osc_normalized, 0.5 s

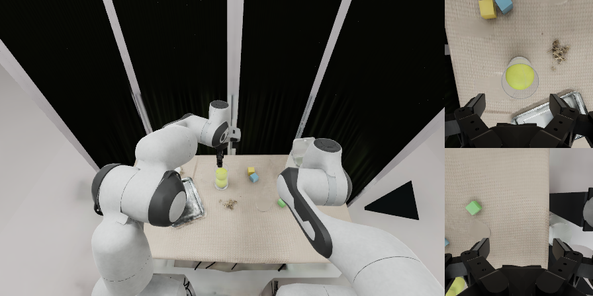R 321 -244 295, -3 0 -100, -100 0 3, 85. L 589 65 228, 1 1 -100, -100 0 -1, 85. Camera -89 10 1057, 67 4 -74, 6 -100 -1

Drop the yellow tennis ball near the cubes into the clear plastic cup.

[0.000, 0.000, 0.000, 0.000, 0.000, 0.000, -1.00, 0.005, 0.000, 0.064, 0.008, -0.004, 0.006, -0.99]
